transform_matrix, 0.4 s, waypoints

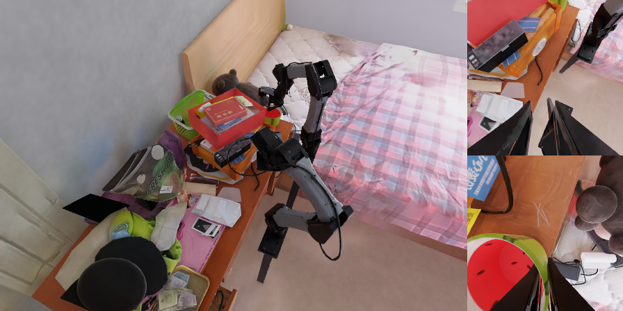R 263 -371 54, 33 24 -91, 34 -93 -12, 10. L 106 108 275, 23 -48 -85, -91 -42 -1, 29. Camera -33 707 1128, 25 -54 -80, -91 -42 0
right matrix: 0.879 0.340 0.334 0.263 0.270 -0.933 0.237 -0.371 0.392 -0.118 -0.912 0.054; gripper: 0.010
left matrix: 0.353 -0.906 0.233 0.106 -0.770 -0.423 -0.477 0.108 0.531 -0.011 -0.847 0.275; gripper: 0.029

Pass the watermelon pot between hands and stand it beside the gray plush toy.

right matrix: 0.880 0.336 0.335 0.263 0.270 -0.935 0.230 -0.372 0.390 -0.112 -0.914 0.055; gripper: 0.034
left gripper: 0.030
